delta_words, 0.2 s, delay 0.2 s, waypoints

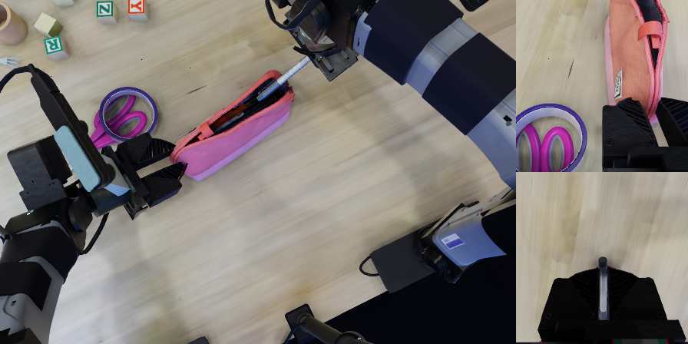R 96 608 259, 15 95 27, 61 12 -78, 10. L -121 700 115, 74 47 48, 55 -2 -84, 22. Camera 764, 0 99 12, 100 0 0

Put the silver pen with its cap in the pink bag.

R left 48 down 43 near 35 tipnear 1 cw 1 tipright 1 close 10 L right 1 tipaway 0 close 22
